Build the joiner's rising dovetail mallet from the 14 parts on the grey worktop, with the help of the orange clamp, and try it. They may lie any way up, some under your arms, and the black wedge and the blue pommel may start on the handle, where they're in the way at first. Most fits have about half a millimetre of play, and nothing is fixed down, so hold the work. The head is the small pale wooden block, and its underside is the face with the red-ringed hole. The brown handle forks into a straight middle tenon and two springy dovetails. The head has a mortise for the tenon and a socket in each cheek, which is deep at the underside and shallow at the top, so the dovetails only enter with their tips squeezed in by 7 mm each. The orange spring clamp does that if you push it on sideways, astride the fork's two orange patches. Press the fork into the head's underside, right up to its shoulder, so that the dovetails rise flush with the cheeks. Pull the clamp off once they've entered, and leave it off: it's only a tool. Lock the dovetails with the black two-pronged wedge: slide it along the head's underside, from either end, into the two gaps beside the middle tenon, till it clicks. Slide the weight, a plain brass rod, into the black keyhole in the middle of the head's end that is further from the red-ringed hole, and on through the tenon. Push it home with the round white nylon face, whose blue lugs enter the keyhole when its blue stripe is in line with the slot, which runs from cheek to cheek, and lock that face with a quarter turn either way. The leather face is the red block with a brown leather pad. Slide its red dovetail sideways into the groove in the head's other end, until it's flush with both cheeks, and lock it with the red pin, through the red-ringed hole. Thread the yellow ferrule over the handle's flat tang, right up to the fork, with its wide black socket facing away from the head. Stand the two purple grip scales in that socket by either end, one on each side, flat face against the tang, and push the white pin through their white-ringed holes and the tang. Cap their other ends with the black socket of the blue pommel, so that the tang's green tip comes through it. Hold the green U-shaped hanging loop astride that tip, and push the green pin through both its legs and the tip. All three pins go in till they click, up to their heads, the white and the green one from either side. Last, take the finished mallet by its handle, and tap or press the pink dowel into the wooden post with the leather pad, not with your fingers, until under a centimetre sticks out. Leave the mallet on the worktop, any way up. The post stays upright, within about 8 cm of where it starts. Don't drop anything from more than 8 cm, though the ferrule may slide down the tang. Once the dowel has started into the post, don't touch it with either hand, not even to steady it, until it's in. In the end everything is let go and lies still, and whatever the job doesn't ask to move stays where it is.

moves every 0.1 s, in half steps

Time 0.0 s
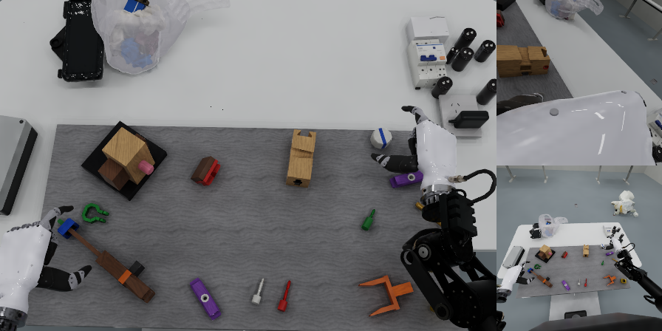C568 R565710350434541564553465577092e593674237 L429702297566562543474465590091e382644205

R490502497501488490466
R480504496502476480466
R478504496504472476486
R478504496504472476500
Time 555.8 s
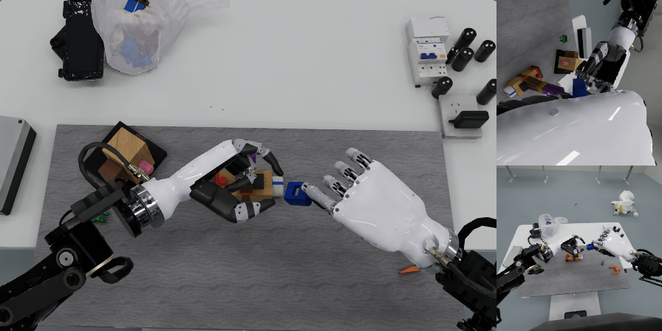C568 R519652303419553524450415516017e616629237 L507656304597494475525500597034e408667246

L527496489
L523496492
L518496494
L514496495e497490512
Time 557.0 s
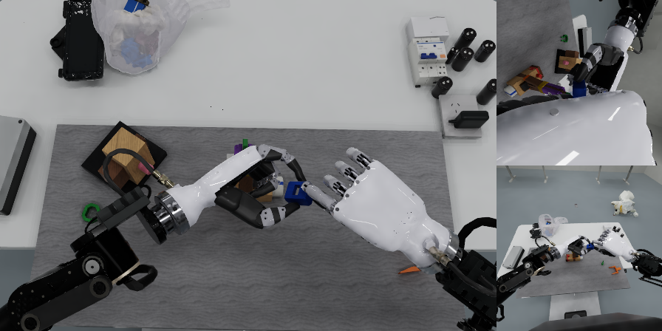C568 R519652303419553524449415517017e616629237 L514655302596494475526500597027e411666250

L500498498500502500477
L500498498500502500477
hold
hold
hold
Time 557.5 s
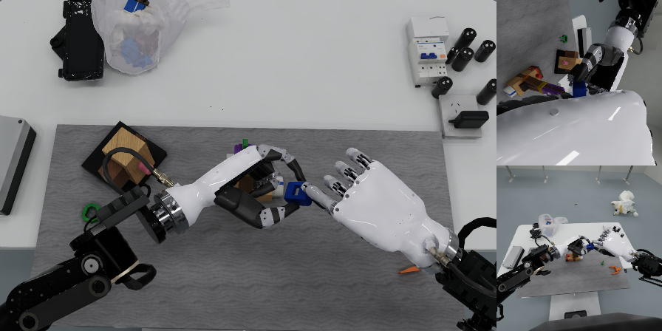C568 R519652303419553524450415516017e616629237 L514655302596494474526500597027e410665250

hold
R500500500500500498515
R502500500500500498515
R502500500500500500512
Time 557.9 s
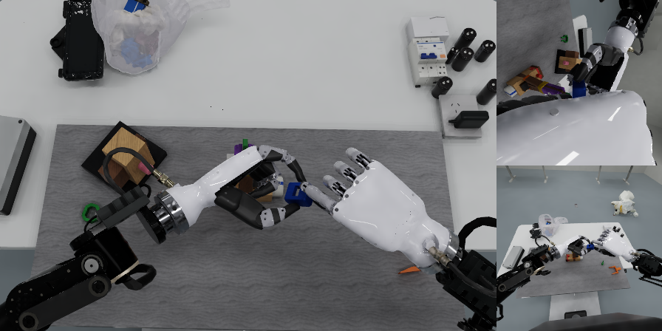C568 R519652302419553524449415516022e616629237 L515655302596494473527500596027e410665250

hold
hold
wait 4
R524484494
R547468486
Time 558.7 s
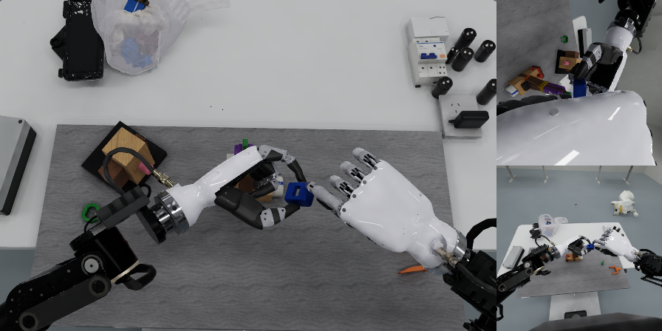C568 R522650302419553524450415517023e617627234 L515655302596494473527500596027e410665251

R564478492496508496500
R568498500489518495500
R559528507486522495500 L488506519501494510490
R549550511482524496500 L478514540504488522490e481460528
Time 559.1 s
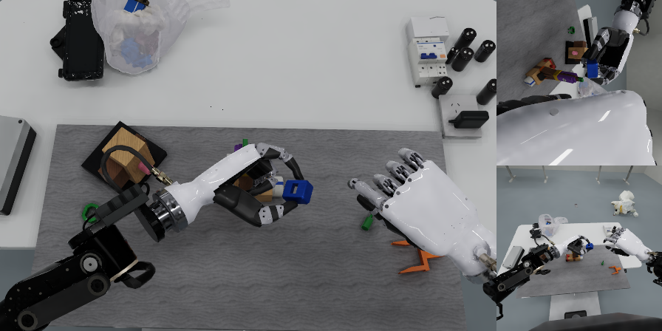C568 R535651302423557529451418530023e619621225 L513656304597498476524501597027e410664252

R535546511484520496500 L478512540504490522490e479454530
R533546511486520497500 L474510541504490522490
R537552513484522498500 L472514545504488524490
R531550511484518498500 L475512538504490522490
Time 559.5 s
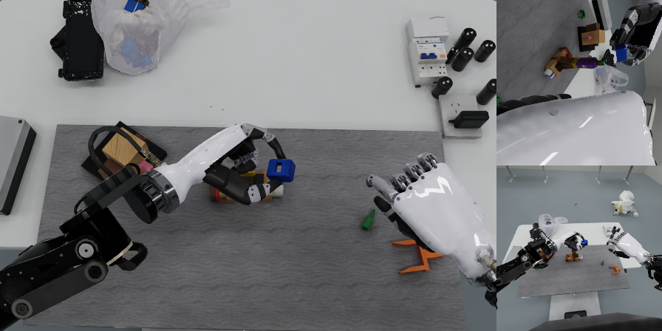C568 R542661305430562534455424546023e619621223 L508659312598514484516502599027e407656257

R531550511484520498500 L477512538504490522490e486450527
R536556515484522498500e502520500 L476516542504488524490e487442531
R529552511486520499500e502522502 L470506547506488522490
R531552513486520499500 L474508541504490522490
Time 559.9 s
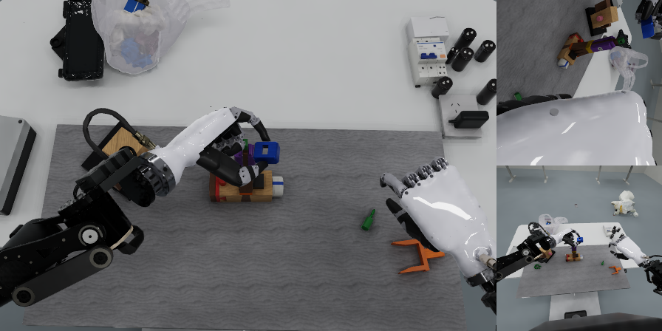C568 R550672308436567538462430560023e620624224 L503662320595530491509502600027e406647262

R534556515484522499500 L474518541504488524490
R531552513486520499500 L477514538504490520490e500448524
R529552511486520499500 L477514538504490518490e498440524
R529552511486522499500 L477512538506490518490
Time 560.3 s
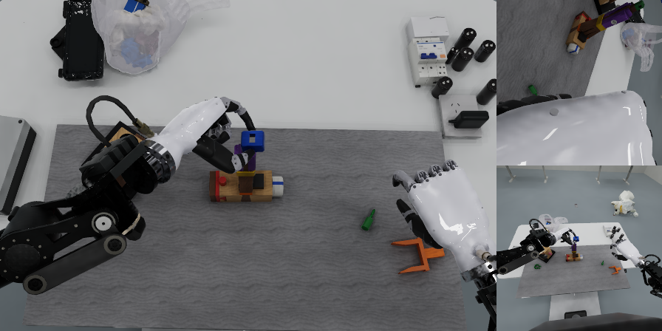C568 R557682312443571541472436572023e619627226 L499667327590544498501502600027e406639266

R525548510488518499500 L481510532505492516490
R515532507492512499500 L488508519503494510490
R513526505494510499500e500524498 L493508513
R511524505494510501500e500524496 L497512506
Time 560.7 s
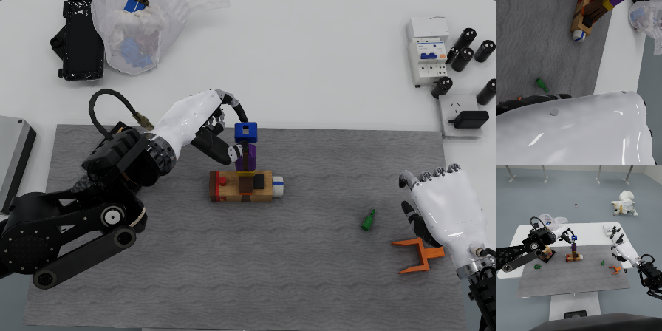C568 R561688313447574542478441577023e619631227 L497669330587549502498500600027e407634268

R512524503494508501500 L498516502e501474506
R508518503496506500500 L500516500e501466508
R506512503496506500500 L497494508
R504510504 L497498506
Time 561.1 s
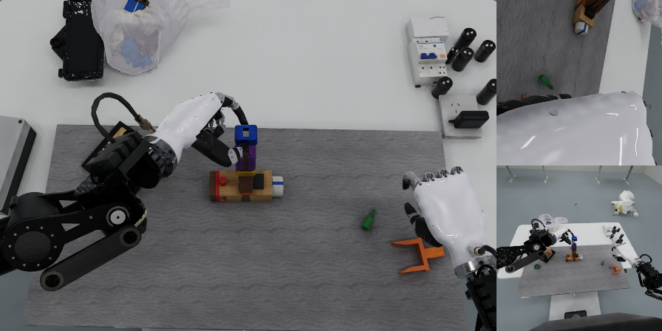C568 R563692314450576542482444581023e619634227 L497671330587549502498500600027e407630269

R504508504498504500500 L498506502
R502508504e499518494 L498508500500500502490e505474506
R502510502498504500500e499520492 L498510500e505468508
R504512500 L499494508
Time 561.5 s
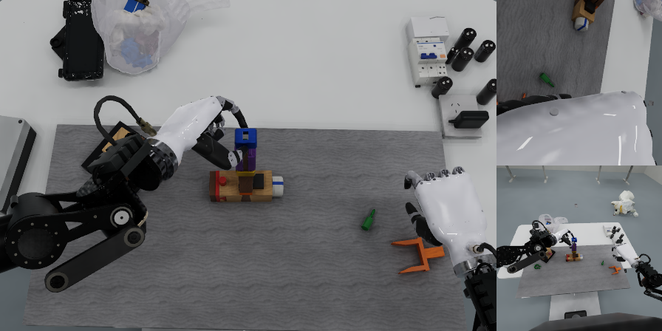C568 R564694314451576542484444582023e619636227 L497673330587550501498500600027e408627270

R502506502 L498496504
hold
R496498500
R496498500
R496498500
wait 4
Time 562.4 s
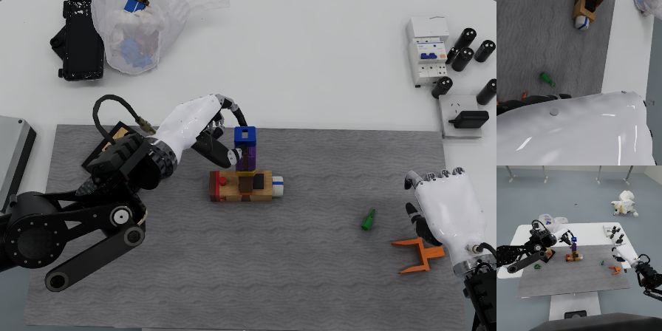C568 R565695314451576542485445582023e618637227 L497673331587550502498499600027e408627270

hold
L500512500
L500520500
L502524500
L504520498e507492505
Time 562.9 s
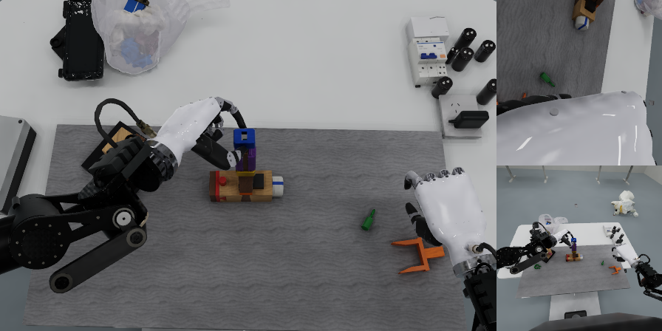C568 R565695314451576542485445582023e618637227 L496675331587550502498499600027e408628270

L504516498e509486505
L504502504
L504502502
L502508498
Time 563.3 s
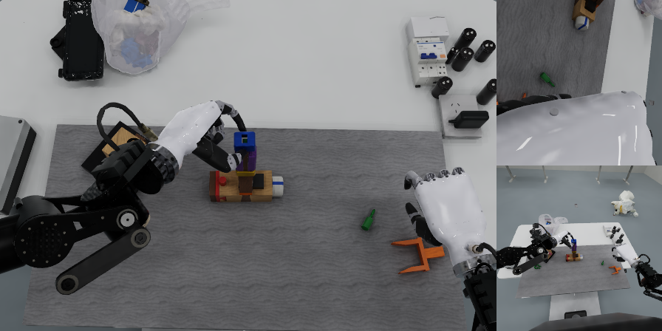C568 R565695314451576542485445582023e618637227 L496678331587550502498499600027e409626271

L502512498
L502514498e507494505
L502510500e509488505
L504496504
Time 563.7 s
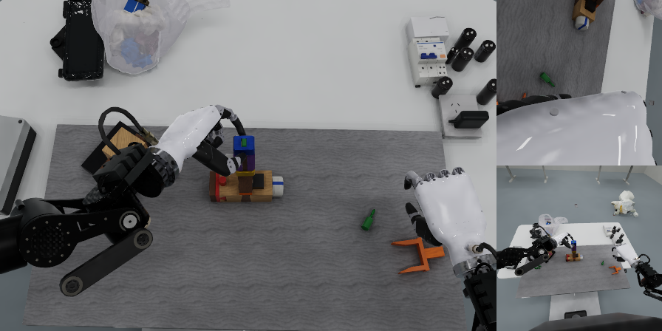C568 R565695314451576542485445582023e618637227 L496680330587550502498500600027e410626271

L504496502
hold
hold
hold
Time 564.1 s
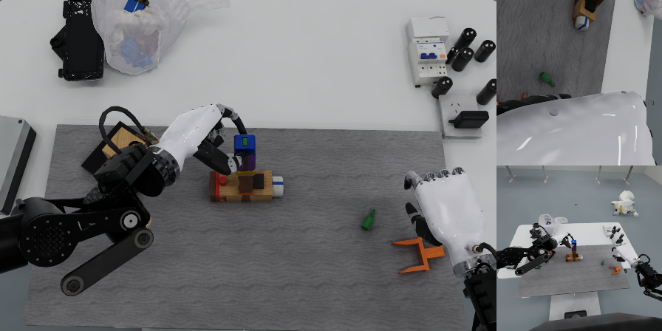C568 R565695314451576542485445582023e618637227 L496680330587550502498499600027e410625271

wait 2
L500506500502498500490
L500510500
L500516496
L498518498
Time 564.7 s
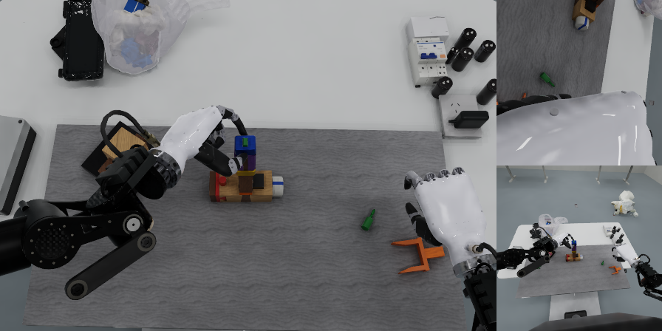C568 R565695314451576542485445582023e618637227 L497682331587549503497498600027e410626271

L498512500
L498510498
L500512496
L500512496500500502490e504494504
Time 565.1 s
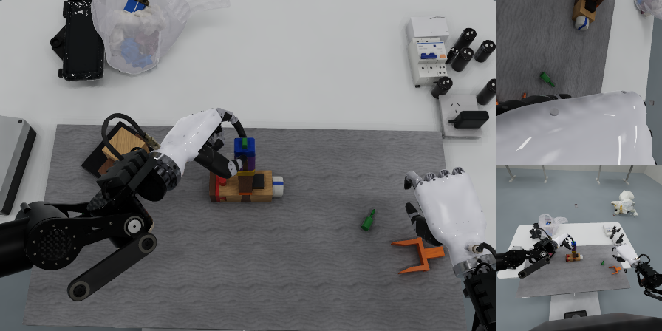C568 R565695314451576542485445582023e618637227 L496683331587549504497498600027e411627271

L498510498e504494504
L498510498
L498512496498500502490
L498512496
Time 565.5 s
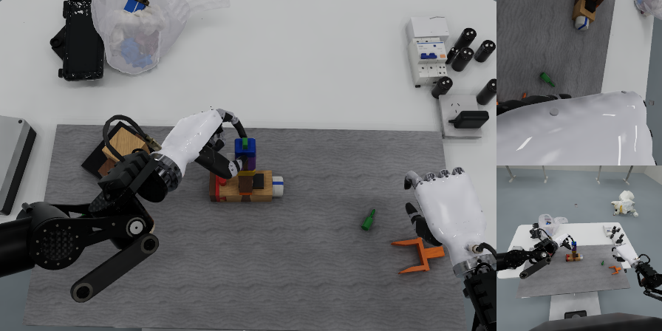C568 R565695314451576542485445582023e618637227 L497684331587550504497497600027e411627272

L498510496
L496510496
L496510496
L496510496
L496510496
L496510496
L496510496
L496510496
L496510496
L496510496
L496510496
L496510496
R475514508491500507539 L498506498498500500514
R450526519481500512539 L500502498500500500511
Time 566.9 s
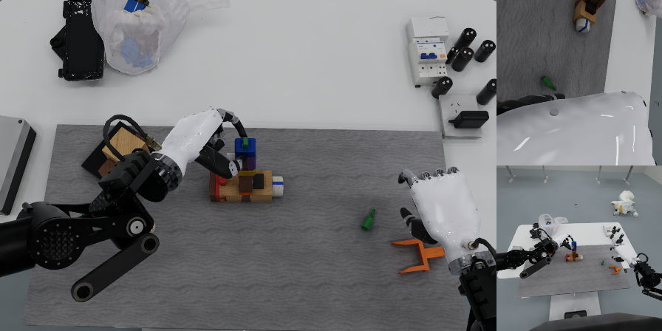C568 R563696315450576540486447584042e618638228 L497684331587550504497497600027e411627272

R444524521483498514519 L500500500500500500508
R444522521483498514505
R442528521481500512500
R442524521483500512500
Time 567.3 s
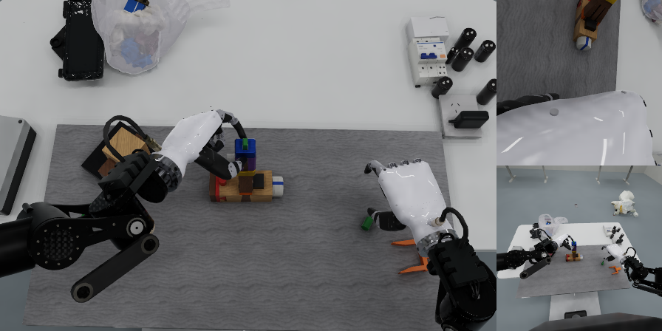C568 R550703319442576528491459591059e613646237 L496684331587550504497497600029e411626272

R440526520481502514500 L492480501
R438528522481502514500 L480462500
R440526522483500512500 L472456503
R442526521481500512500 L458464502506498503500
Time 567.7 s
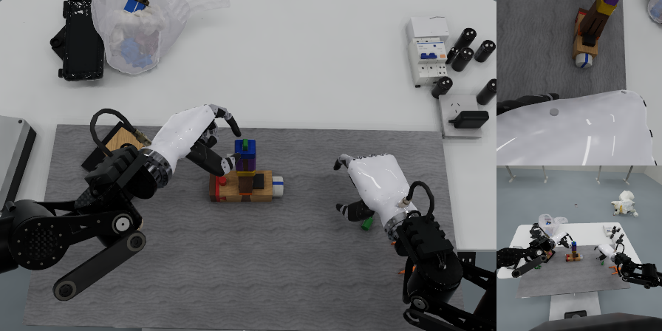C568 R538709323435574519495472596059e606653245 L493678330587550503498497600029e407623270

R438528522479502512500 L445472497509500505500
R440526520481502512500 L440478498509500507500
R443524517483502512500 L433492494513500511500
R444524519481502510500 L429506491517500512500
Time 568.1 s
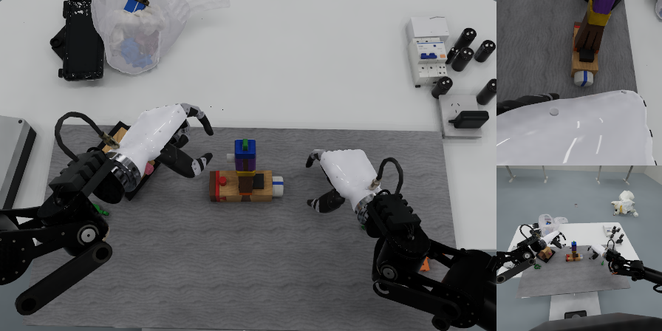C568 R526714327429570510499486599059e597658252 L482676329583555507500489599029e400619264

R442524520481502510500 L427514489517500512500
R461514514489500507500 L449512493511500507500
R469512509491500507500 L449512493511500509500
R467516511489502507500 L439518488515500513500
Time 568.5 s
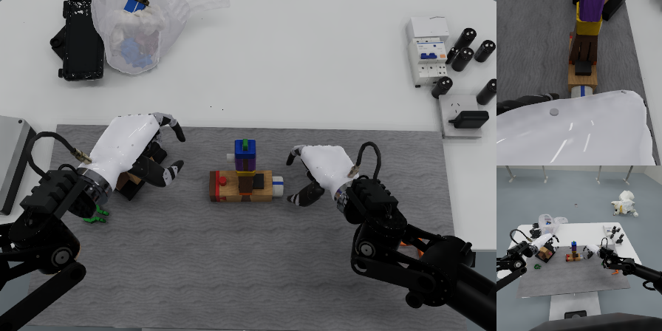C568 R518718329426567504501495600059e590660257 L470679327579561512502478598029e394618259

R457518512487502507500 L426522487515498515500e464512457
R473512509490500505500 L451514491509500509500e473516466
R490502503 L445526487507498509500
L436524486515500513500
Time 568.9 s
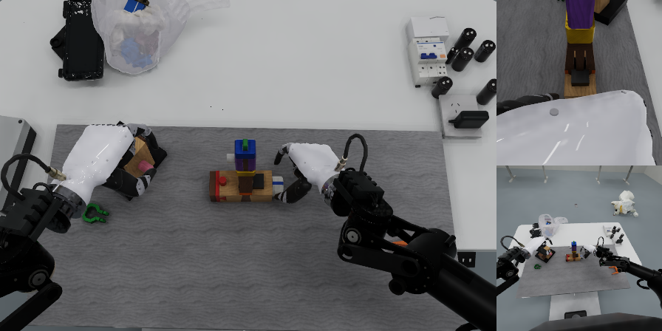C568 R513720331424565501501500600059e585661259 L459682325573566517505469595029e389620252

L426526485515498515500
L451516489509498509500
L451516489509498509500e479518464
L441520487515500513500e476522456
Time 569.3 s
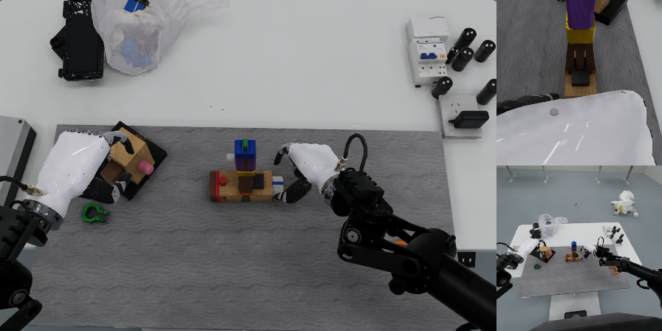C568 R513720330424565501501500600059e585661259 L450684323568569525509459591029e385621246

Re503488508 L417544476512498517500
Re503486508 L446526483507498511500
L449518489509498511500
L443518487513500513500e487514465
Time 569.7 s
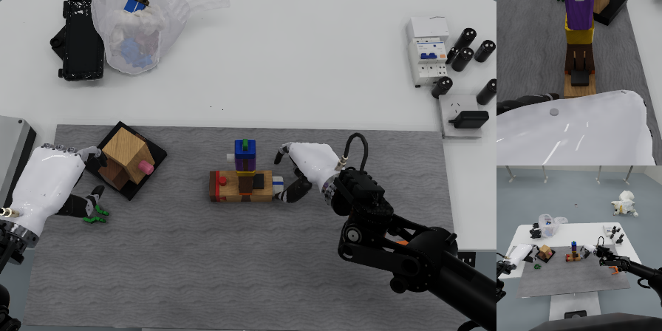C568 R513720331424565501501500600059e585660260 L438688321562572531513451586029e383623241

L436524486511498513500e486518461
L444534477505496512500
L469518487503498508500
L475508494505498506500
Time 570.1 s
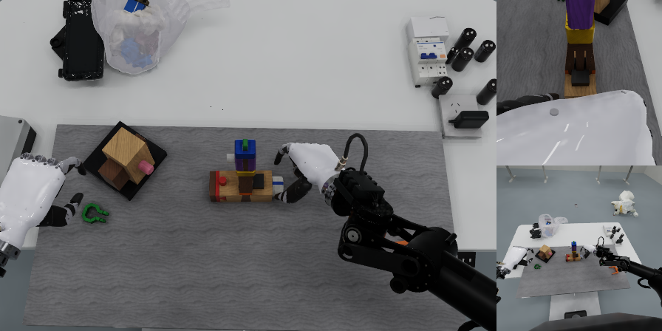C568 R513720331424565500501500600059e586660260 L430691318557574536516447583029e381625236

L473508494507500505500e494516474
L469520487503498506500
L474520484501498506500
Re501488508 L481514490
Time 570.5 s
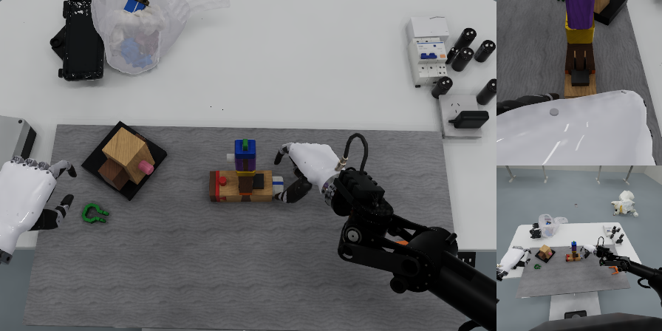C568 R513720330424564500501500600059e586659260 L426693317554575539518445582029e380628232

Re501486508 L483510492500500504500
L485508493
L487506495502500504500
L486506495
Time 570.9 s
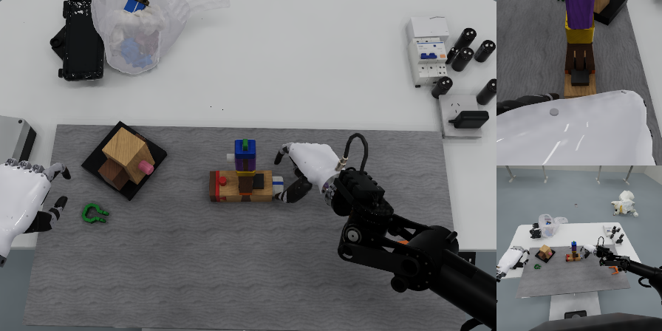C568 R514720331424565501501500600059e586658261 L424693317552575540520444581029e380629230

L487508493500498502500
L493506495
Le499510488
Le499508490
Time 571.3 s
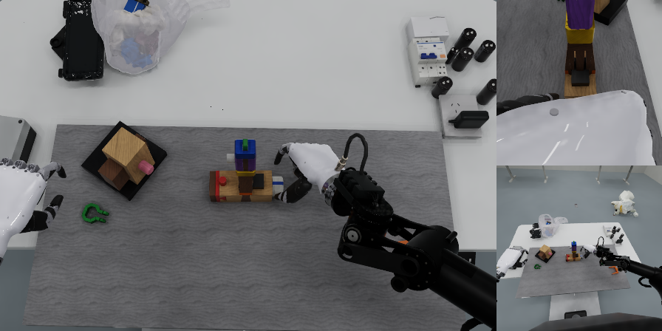C568 R513720331424565500501500600059e586658261 L422694317551576541519444580029e379630228

L501512490
hold
L501492506
L500494504
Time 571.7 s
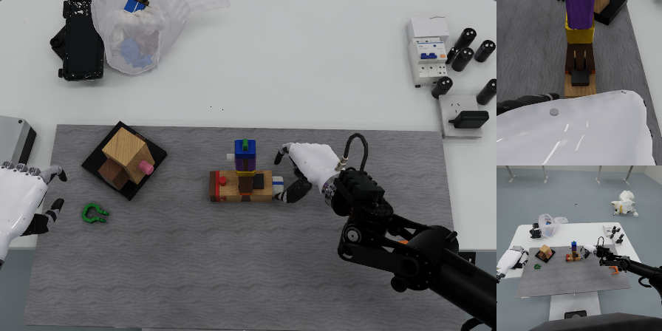C568 R513720331424565500501500600059e586658261 L422694316551576540519444581029e379630228

hold
hold
R492516501
R486526501
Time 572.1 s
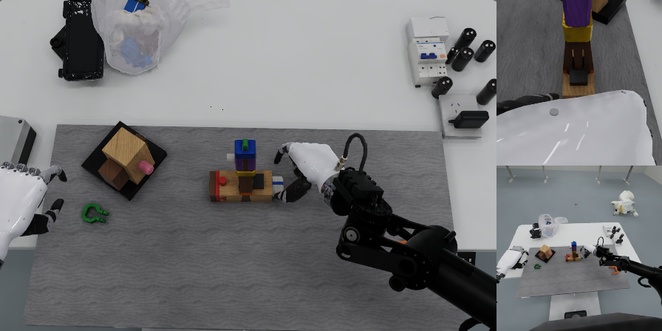C568 R513721331424565501501500600059e585659261 L422694316551576540519444581029e379631228

R484530496
R488524497
R490520497
R492516499
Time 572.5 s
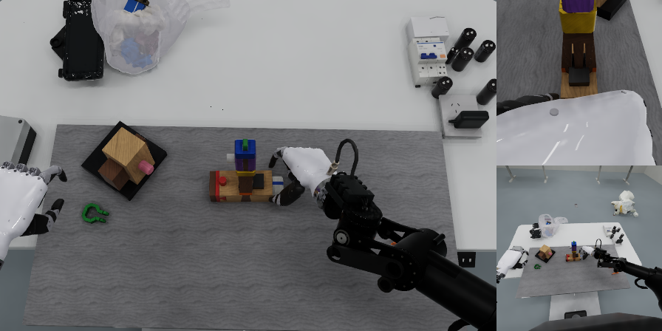C568 R511725331424565501501500600059e582661261 L422694316551576540519444581029e379631228

R492516497
R492516499
R490516497
R492512499
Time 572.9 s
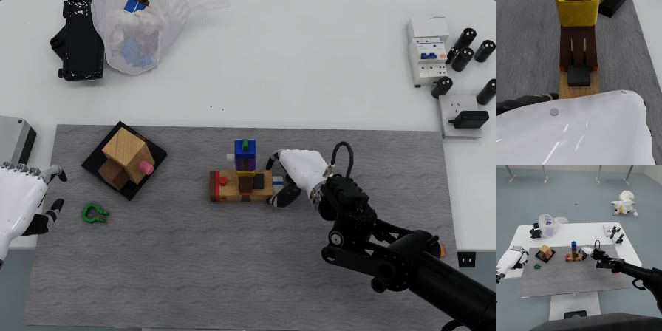C568 R510728331424565501501500600059e580662261 L422694316551576540519444581029e379631228

R496508496502500500460e497494506
R498504498502500500460e499492506
R500500500500500498460
R500500500500500500460
